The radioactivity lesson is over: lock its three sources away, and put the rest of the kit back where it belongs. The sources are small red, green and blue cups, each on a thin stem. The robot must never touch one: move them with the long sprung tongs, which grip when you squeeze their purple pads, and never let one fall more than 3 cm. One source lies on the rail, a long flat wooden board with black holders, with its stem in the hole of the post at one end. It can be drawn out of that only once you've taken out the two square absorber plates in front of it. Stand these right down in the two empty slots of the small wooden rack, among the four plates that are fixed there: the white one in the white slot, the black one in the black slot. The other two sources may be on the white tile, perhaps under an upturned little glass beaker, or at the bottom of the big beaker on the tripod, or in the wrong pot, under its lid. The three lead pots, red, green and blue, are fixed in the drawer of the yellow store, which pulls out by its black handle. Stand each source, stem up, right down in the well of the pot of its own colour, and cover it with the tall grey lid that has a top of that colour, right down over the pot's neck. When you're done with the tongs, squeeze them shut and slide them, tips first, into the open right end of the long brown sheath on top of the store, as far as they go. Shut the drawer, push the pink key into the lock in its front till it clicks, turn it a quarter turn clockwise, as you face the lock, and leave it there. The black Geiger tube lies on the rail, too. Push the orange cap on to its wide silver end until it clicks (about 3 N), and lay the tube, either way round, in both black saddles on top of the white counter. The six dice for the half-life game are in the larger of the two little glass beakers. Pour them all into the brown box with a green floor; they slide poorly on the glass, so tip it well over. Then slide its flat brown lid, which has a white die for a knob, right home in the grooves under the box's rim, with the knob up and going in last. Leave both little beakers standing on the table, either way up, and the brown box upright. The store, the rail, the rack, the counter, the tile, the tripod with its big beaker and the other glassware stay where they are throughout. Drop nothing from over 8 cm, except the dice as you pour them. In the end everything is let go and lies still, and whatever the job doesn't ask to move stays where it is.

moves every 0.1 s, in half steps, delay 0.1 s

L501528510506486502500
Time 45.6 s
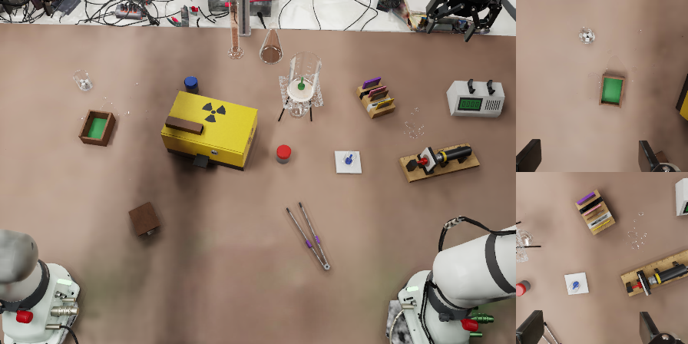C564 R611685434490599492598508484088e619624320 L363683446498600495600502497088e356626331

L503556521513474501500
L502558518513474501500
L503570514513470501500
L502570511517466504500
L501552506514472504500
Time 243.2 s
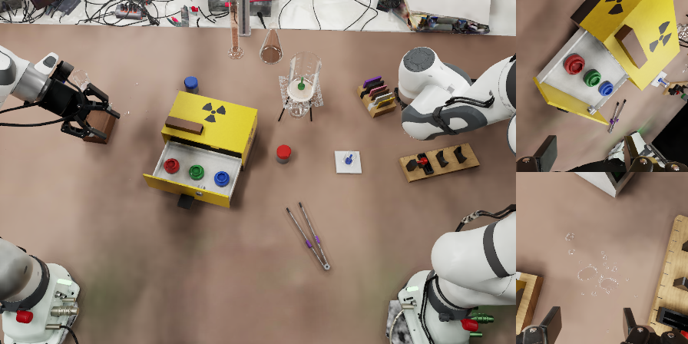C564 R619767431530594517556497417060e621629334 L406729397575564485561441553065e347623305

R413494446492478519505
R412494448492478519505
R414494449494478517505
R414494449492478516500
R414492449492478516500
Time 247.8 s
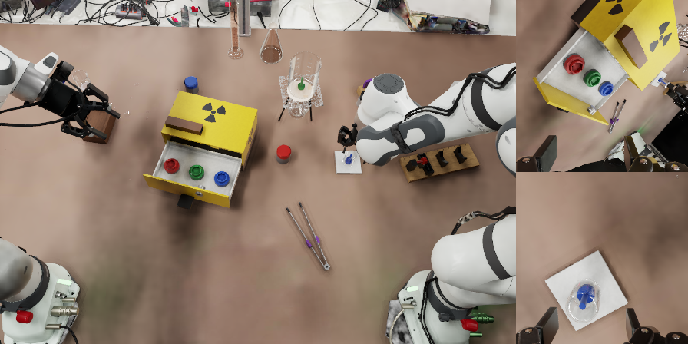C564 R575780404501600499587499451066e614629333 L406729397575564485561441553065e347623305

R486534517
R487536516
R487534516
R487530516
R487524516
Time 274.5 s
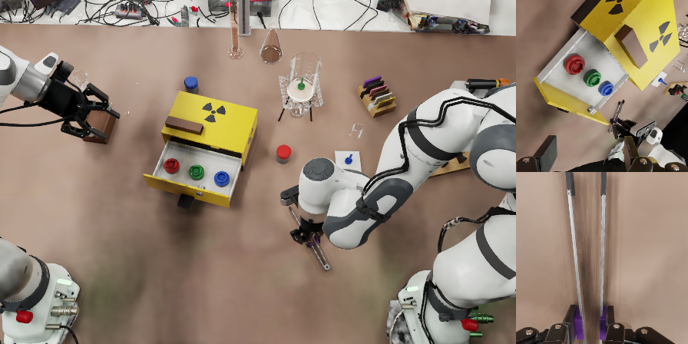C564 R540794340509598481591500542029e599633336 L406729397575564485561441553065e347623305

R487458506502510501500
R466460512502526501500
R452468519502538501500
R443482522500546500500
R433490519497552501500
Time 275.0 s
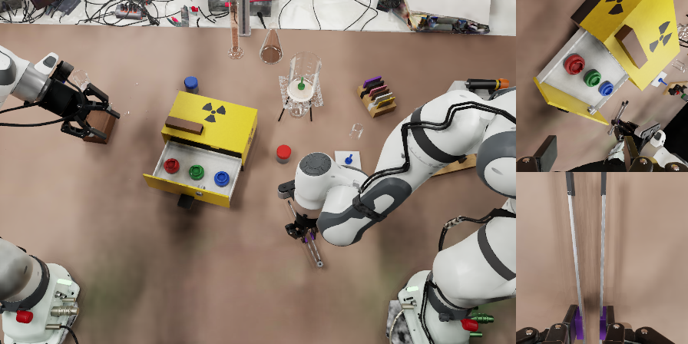C564 R536790342507598482595499531029e599632333 L406729397575564485561441553065e347623305

R428498515494554501500
R423504512493554503500
R421510508491554503500
R420512510490554505500
R418514509490554505500
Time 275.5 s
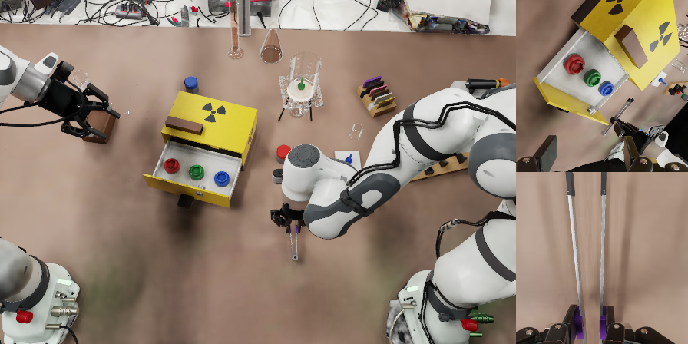C564 R525787347501599484600498499029e596633334 L406729397575564485561441553065e347623305

R419516512490556505500
R420516513490554505500
R426516511491548506500
R437518509491540506500
R449524505491532506500
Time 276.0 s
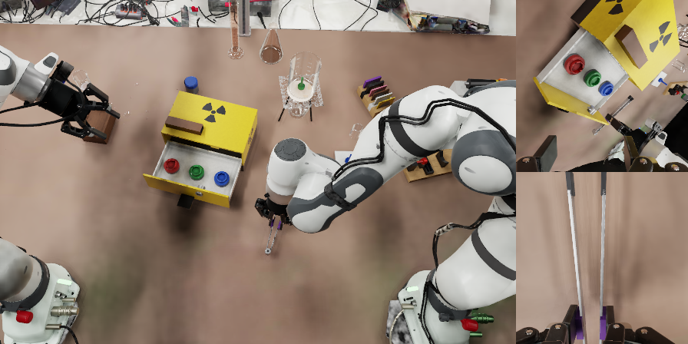C564 R512787351496599484595499468029e592636337 L406729397575564485561441553065e347623305

R460530503491526506500
R467534500491522506500
R471534500492518505500
R477530499492514505500
R481532497492510505500
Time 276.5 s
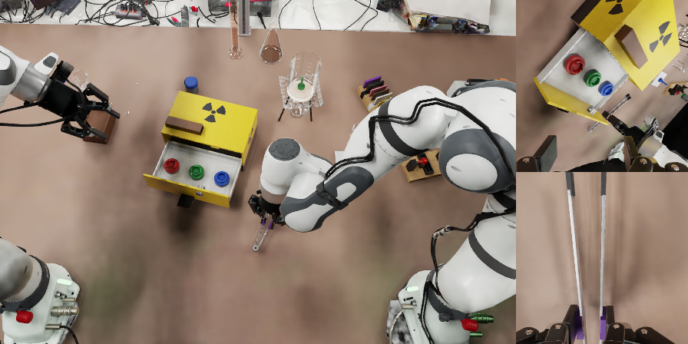C564 R507789352493598484590499457029e589639339 L406729397575564485561441553065e347623305

R485532497494508506500
R488534497494506506500
R489530498494506506500
R491526496495504504500
R489522498495504504500
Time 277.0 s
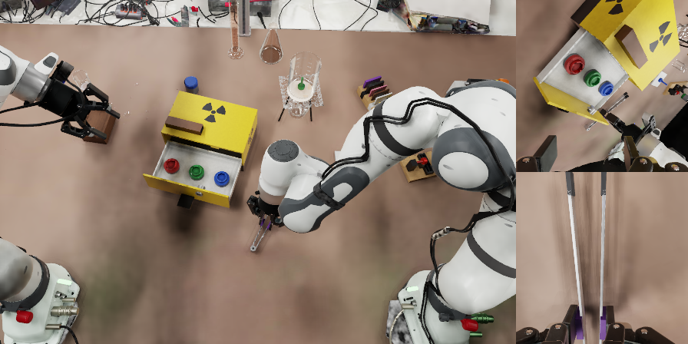C564 R506791352492598483589500455029e587641340 L406729397575564485561441553065e347623305

R489518498495504504500
R489518498495504504500
R492518497495504504500
R494518498495504504500
R495514497
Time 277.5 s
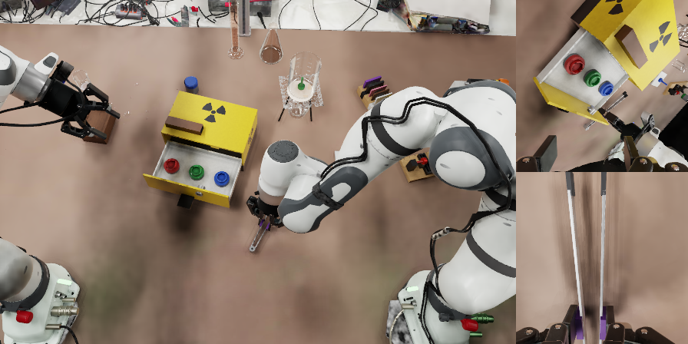C564 R506792352491598483589500454029e586641341 L406729397575564485561441553065e347623305

R496506500
hold
hold
hold
hold
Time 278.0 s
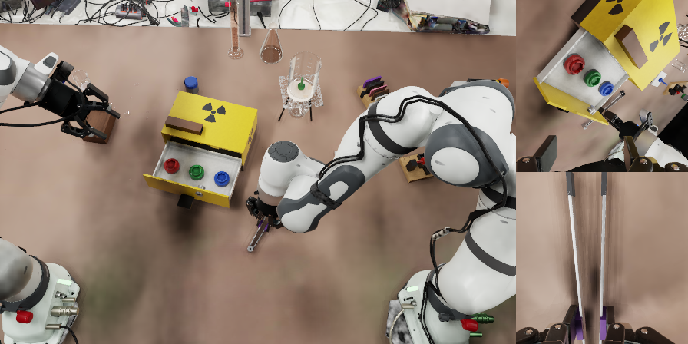C564 R505794352490598482588500452029e586643343 L406729397575564485561441553065e347623305

hold
hold
hold
R502498497
R502498497
R502500497
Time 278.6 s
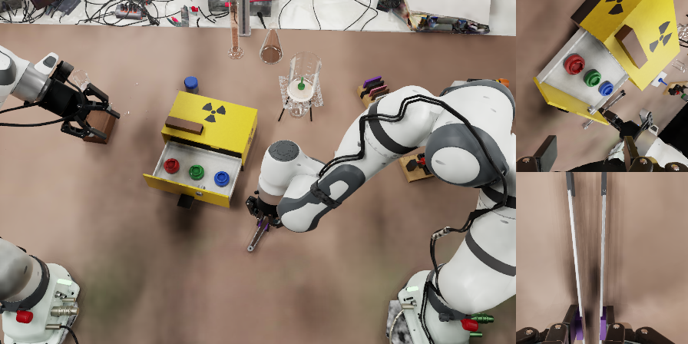C564 R505794352490598481588500453029e586643343 L406729397575564485561441553065e347623305

R504500498
R504500498
R504500498
R504500498
R504500498
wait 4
R502498501500500500527
R502498501500500500527
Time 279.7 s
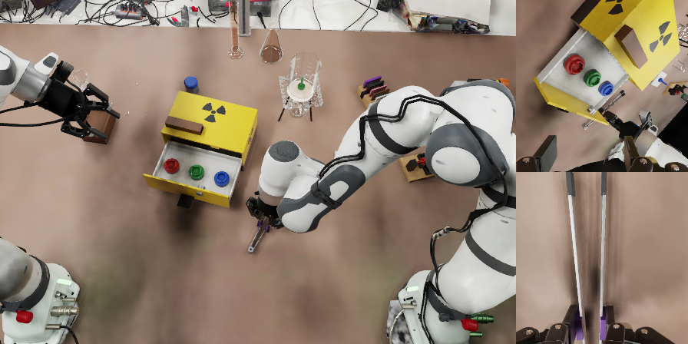C564 R505794351490598481588500453029e586643343 L406729397575564485561441553065e347623305

R502498501500500500526
R502498501501500498514
hold
hold
hold
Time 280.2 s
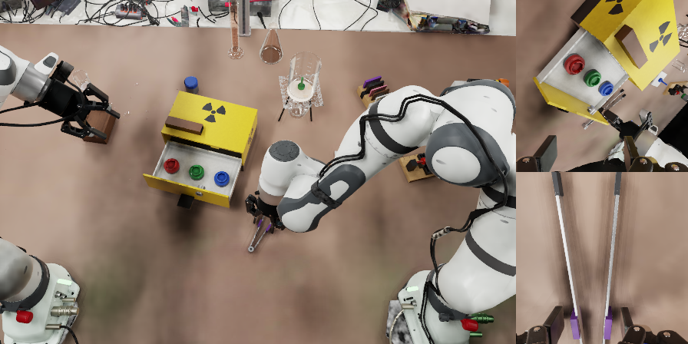C564 R505794351490598481588500453056e586643343 L406729397575564485561441553065e347623305

hold
hold
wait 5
R500482504507500497500
R500468504510500495500
R500468504525500487500
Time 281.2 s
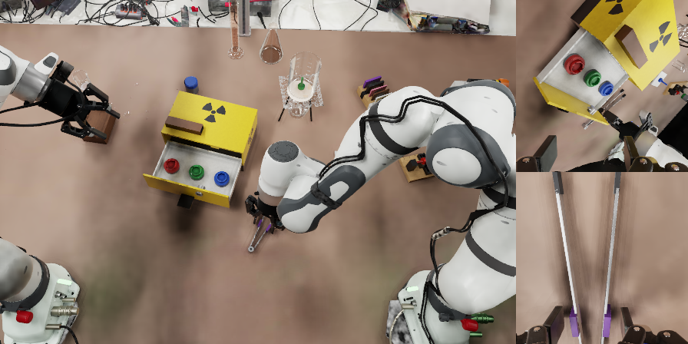C564 R505793351491598482588500453056e585642341 L406729397575564485561441553065e347623305

R501474503535500482500
R500484500546500477500
R499490497547500476500
R498494499547502476500
R497496505547500476500
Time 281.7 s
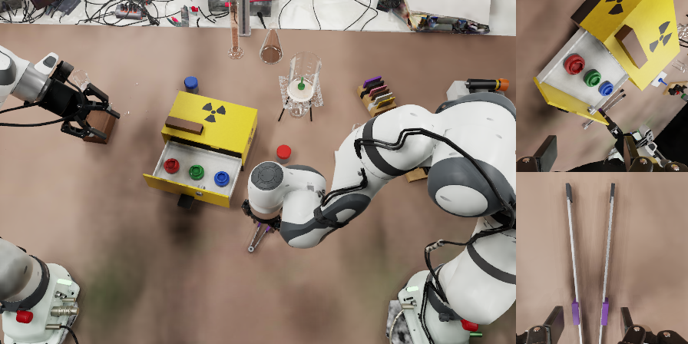C564 R505789350503600504588499453056e581638329 L406729397575564485561441553065e347623305

R495500511549500477500
R496504514549500477500
R494506513546500477500
R492512509546500477500
R489520510545498474500
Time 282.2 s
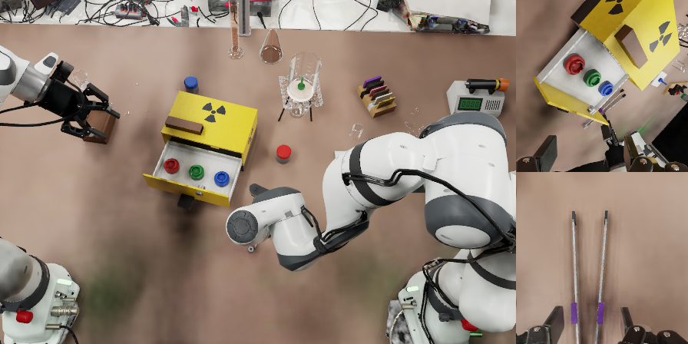C564 R506785350518592534588500452056e575638318 L406729397575564485561441553065e347623305

R486526510545498474500
R485530509546498473500
R483532511548498474500
R482534512548498474500
R482534512547498476500e407590449
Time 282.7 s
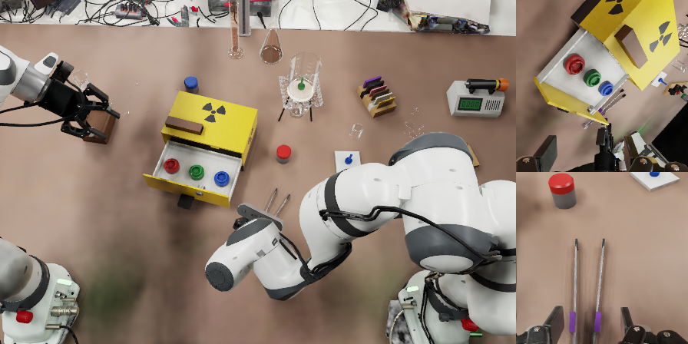C564 R507782349532574559588500452056e565643311 L406729397575564485561441553065e347623305

R482536512534498481500e427574462
R483536515521496490500
R486532515510498495500
R492528519504498498500
R494524520
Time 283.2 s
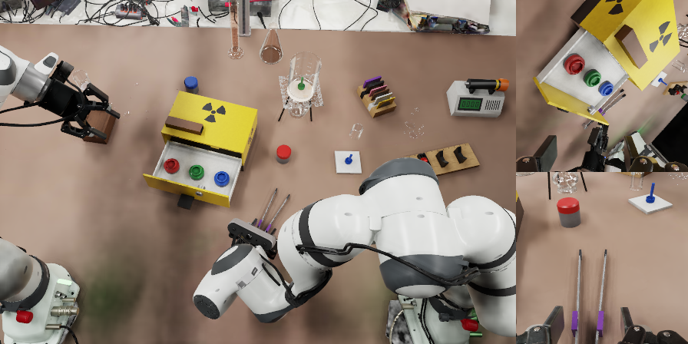C564 R505783349538560570588500452056e557651305 L406729397575564485561441553065e347623305

R496526517
R495528511
R496526507
R496518502
R496510500
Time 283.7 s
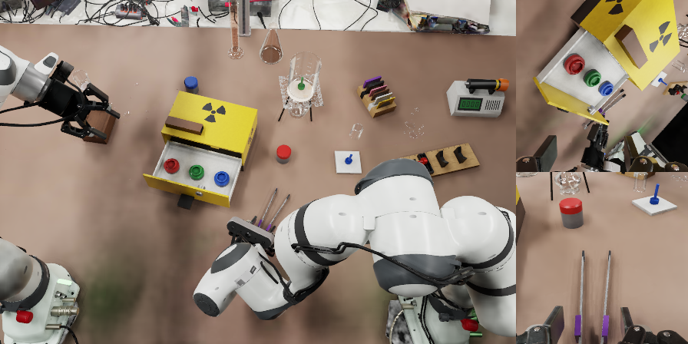C564 R505786351538559571588499453056e555653305 L406729397575564485561441553065e347623305

R497502498
R498496496
R499496497
R502496497
R502496497
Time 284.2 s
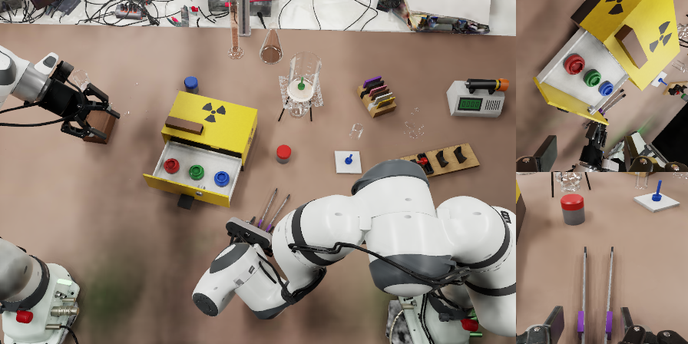C564 R504787351538559571588500453056e554655306 L406729397575564485561441553065e347623305

R504494498
R503494499
R503494499
R503494499
R504494500
R506496499
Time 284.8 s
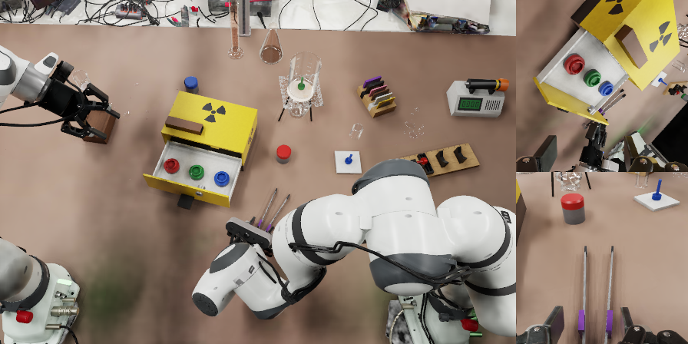C564 R504787351538559571588500453056e555654306 L406729397575564485561441553065e347623305

R506498499
R506500499
R504500500
hold
hold
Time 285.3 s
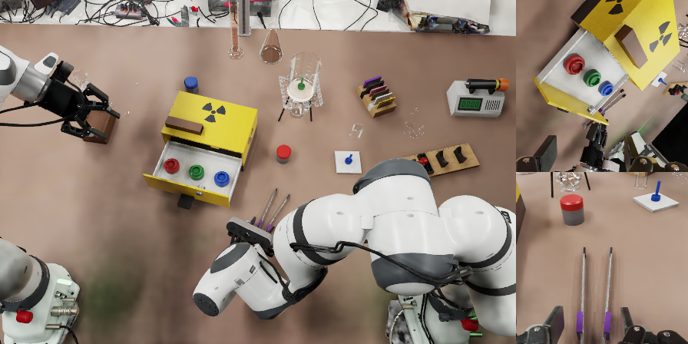C564 R505787351538559571588500453056e555654306 L406729397575564485561441553065e347623305

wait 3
R502508504
R505516508
R505520510
R505522510
R503520509
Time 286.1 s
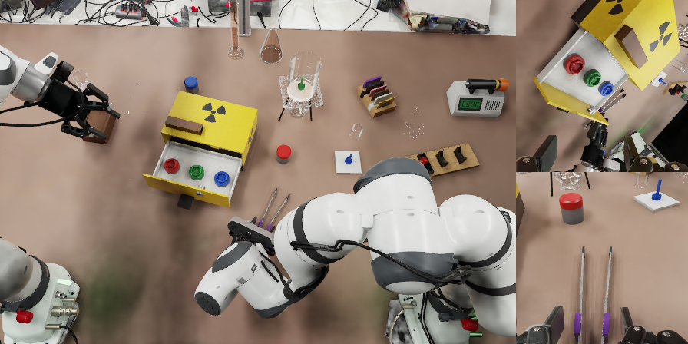C564 R506788352538560571589499453056e555654306 L406729397575564485561441553065e347623305

R500522507e486516484
R500526504e483520479
R500530504
R500526500
R499522497
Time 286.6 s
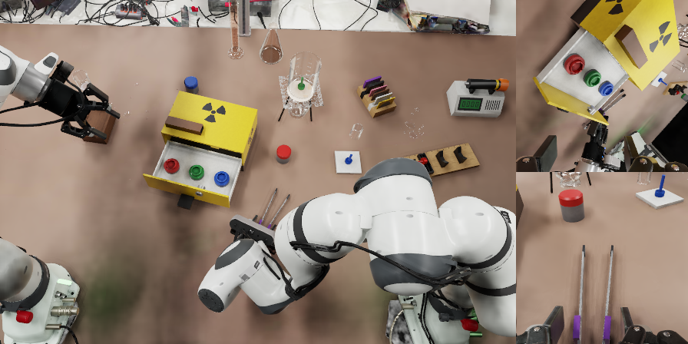C564 R506790353537560571589500454056e555654306 L406729397575564485561441553065e347623305

R498518496
R497514498
R495512497
R493510496
R492506497
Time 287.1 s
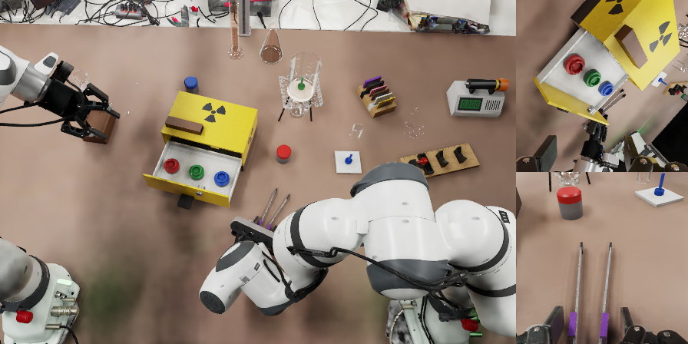C564 R507791353537560571589500454056e554655305 L406729397575564485561441553065e347623305

R496504500
hold
R503496502
R504494500
R504494500
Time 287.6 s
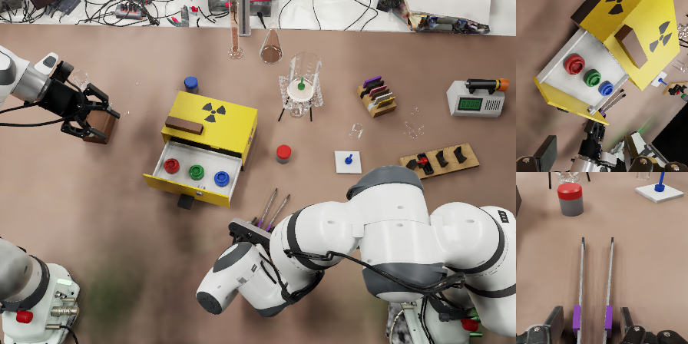C564 R505793353538560571588500453056e552657304 L406729397575564485561441553065e347623305

R504494500
R503496499
R503496499
hold
hold
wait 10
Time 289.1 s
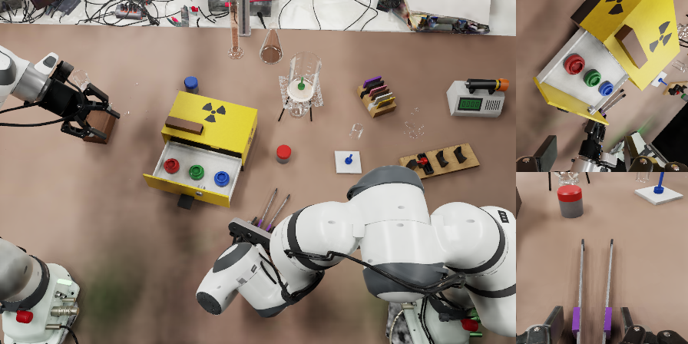C564 R506792353538559571588500453056e553657304 L406729397575564485561441553065e347623305

hold
hold
hold
hold
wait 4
R498500499502500501472
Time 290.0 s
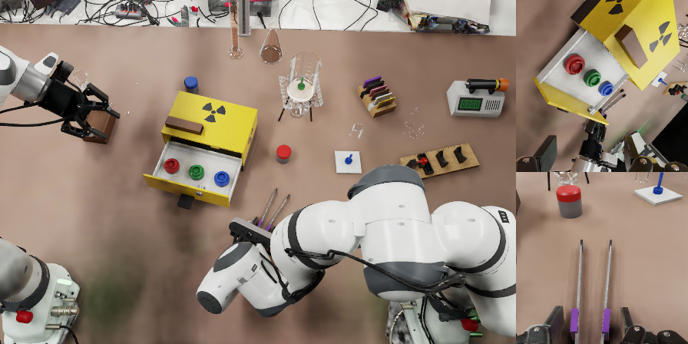C564 R506792353538559571588499453056e553657304 L406729397575564485561441553065e347623305

R498500499502500501472
R498500499502500501474
R497500501502500501489
R499502502
hold
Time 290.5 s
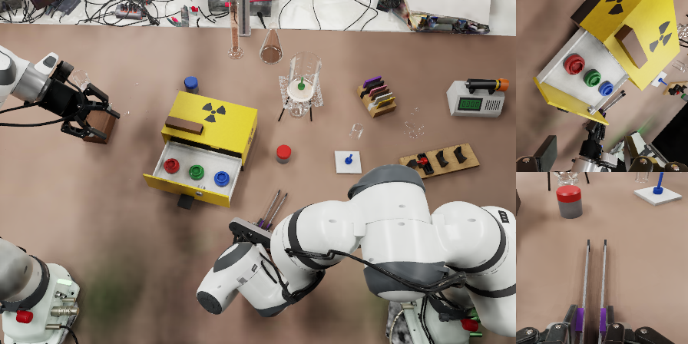C564 R506792353538559571588500453028e553657304 L406729397575564485561441553065e347623305

hold
hold
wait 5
R499468502
R499436502
R508398505494492501500
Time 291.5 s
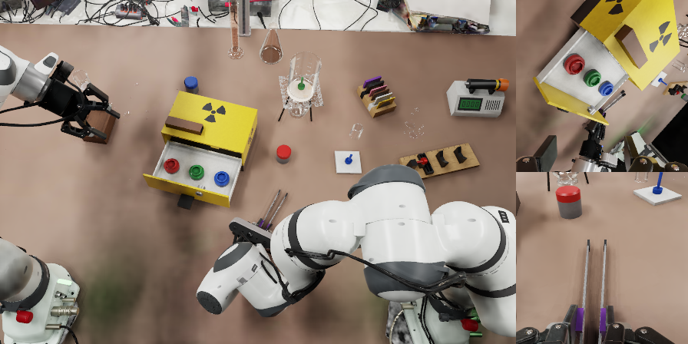C564 R506791353538559571588500453028e554655304 L406729397575564485561441553065e347623305

R517368506487482501500
R537354510477470502500
R550352515468462505500
R559356519464456508500
R566362524464452508500
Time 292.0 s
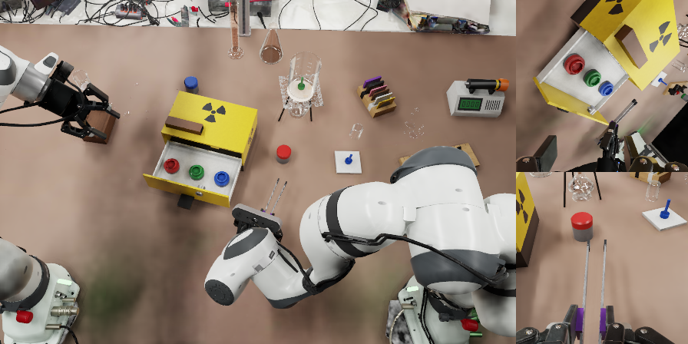C564 R507771354529566569593498463028e570640304 L406729397575564485561441553065e347623305

R569370523464450508500
R568378520465450506500
R568392520465450506500
R568404520465450503500
R571422520463452502500
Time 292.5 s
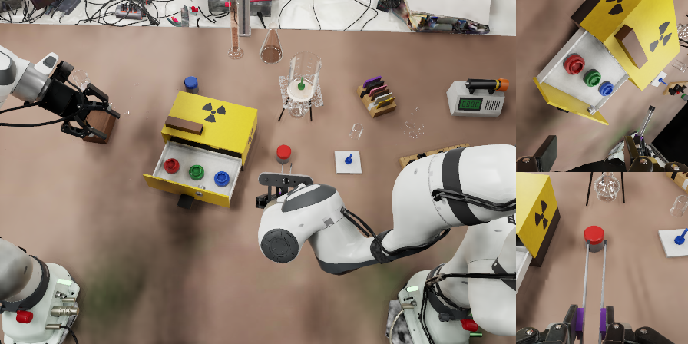C564 R518750359508581558600496491028e605624305 L406729397575564485561441553065e347623305

R572432521464452500500
R573448523465452499500
R572458525465452499500
R571470527466454497500
R571476527466454497500
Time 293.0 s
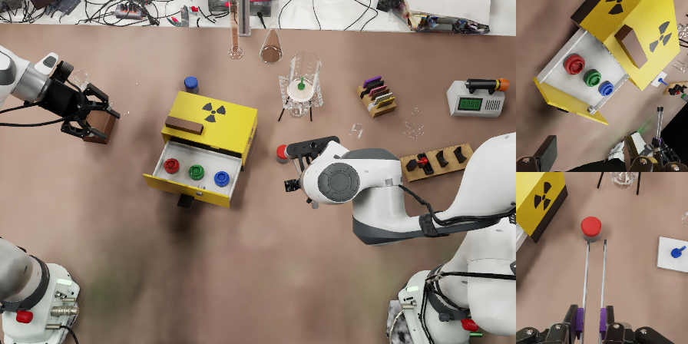C564 R533742365498592538598494520028e631623303 L406729397575564485561441553065e347623305

R567480525467452495500
R567482525467452493500
R569482526468452491500
R567480529469452489500
R565476535470452488500
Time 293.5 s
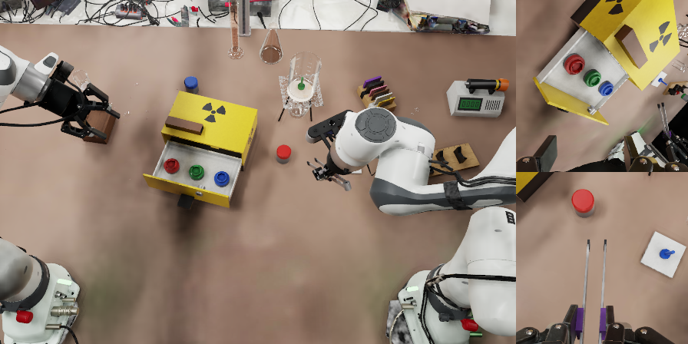C564 R549742371497598517588495547028e645626306 L406729397575564485561441553065e347623305

R564474541471454486500e515508521
R563472546473454483500e496500521
R563472550474454481500
R562474555476454478500
R562480559478454476500
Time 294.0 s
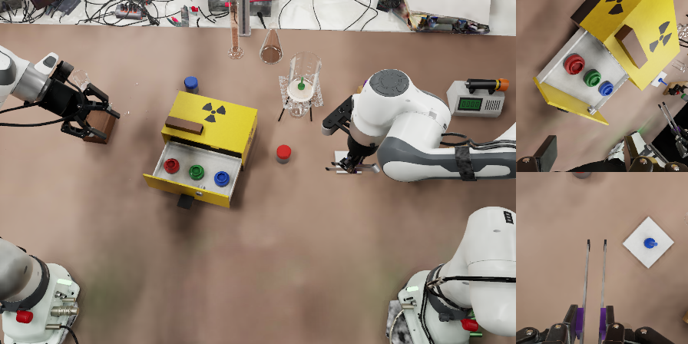C564 R564742376506600499571496571028e649628310 L406729397575564485561441553065e347623305

R561482564480456473500
R562484566481456471500
R564484567483456467500
R568484568486454467500
R571484567487454465500
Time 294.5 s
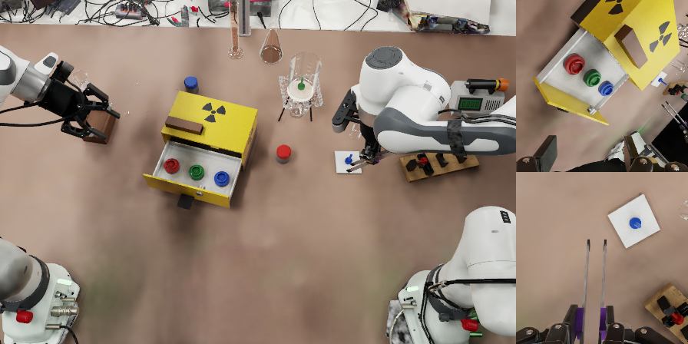C564 R578741383523597489548499588028e644627314 L406729397575564485561441553065e347623305

R577482569490454465500
R581480567493452462500
R585480564493452462500
R584478557496452462500e453490496
R587478554498454463500
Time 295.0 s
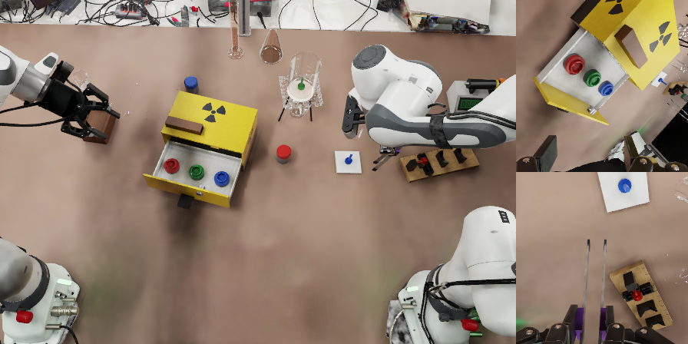C564 R593742390545589492521499598028e635625316 L406729397575564485561441553065e347623305

R590480549499454461500
R593482541499454461500
R588484533500456464500
R579484530499460468500
R565482525500466474500
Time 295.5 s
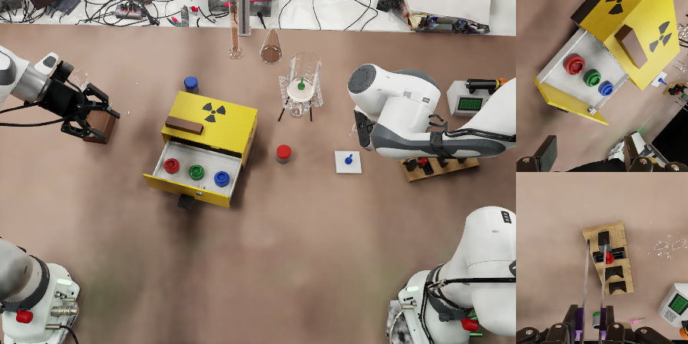C564 R609741396564576506494498600028e633625315 L406729397575564485561441553065e347623305

R546490520499474483500
R531496518500480488500
R521500516500484493500
R514502519500488496500
R511504519499488497500
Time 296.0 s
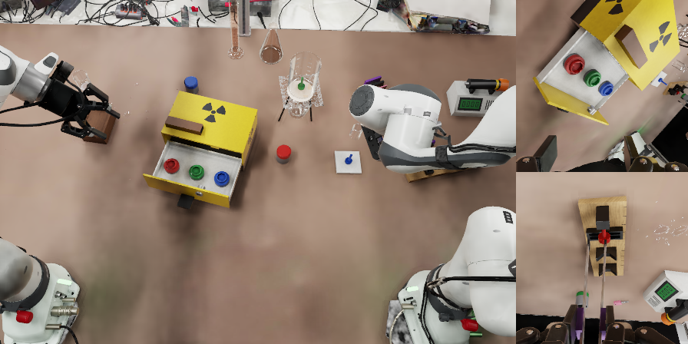C564 R617743396571569514481500598028e634625315 L406729397575564485561441553065e347623305

R512504522499490497500
R514506523499490497500
R513506525500490496500
R513502525500492496500
R508498524500494496500
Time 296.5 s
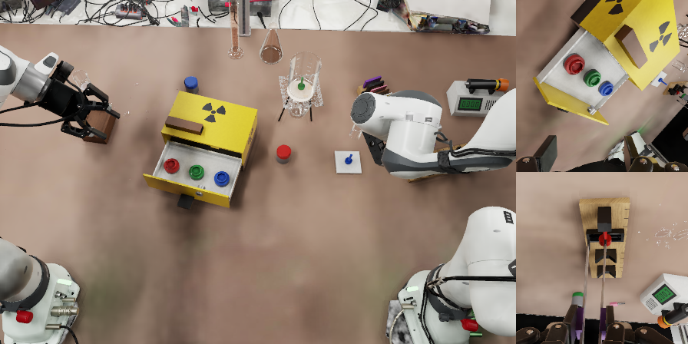C564 R618746396571568516477500597028e634625315 L406729397575564485561441553065e347623305

R507494526
R506490528
R506490528
R506490528
R505490525
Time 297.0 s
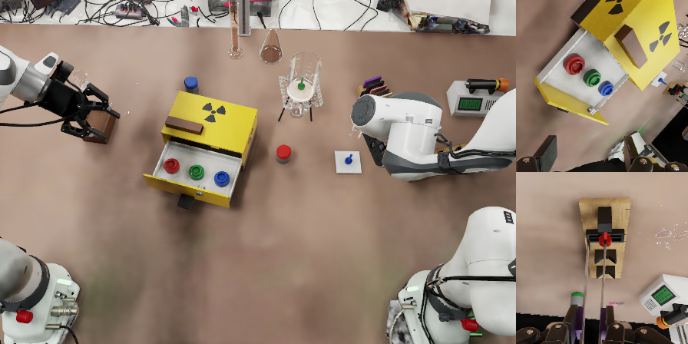C564 R619746396571568517476500597028e633625315 L406729397575564485561441553065e347623305

R504490519
R500492514
R498494506
hold
hold
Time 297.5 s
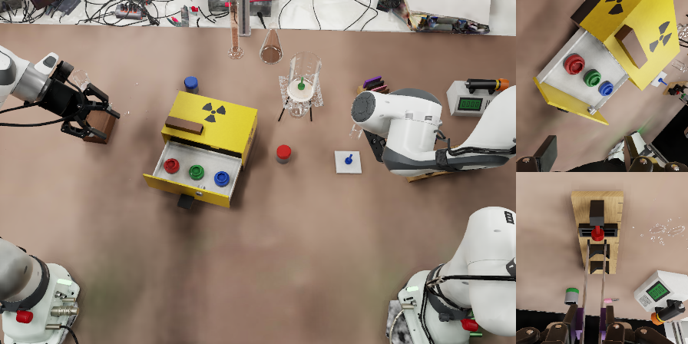C564 R620745399572567518475500597028e631624315 L406729397575564485561441553065e347623305

R498500496
R498500496
R498500496
R498500496
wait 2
R500500496
R500500496
R500500496
R500500496
R500500496
R500500496
R500500496
R504512498
R506524499
R507532500
R508540503
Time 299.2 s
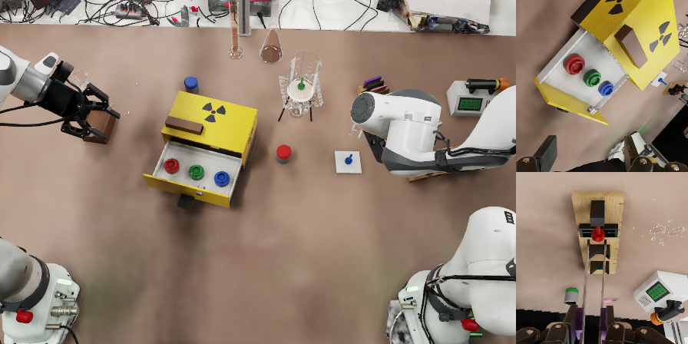C564 R619746399572567518475501597028e631624315 L406729397575564485561441553065e347623305

R508540505
R507536507
R506532509
R506530509
R505530508
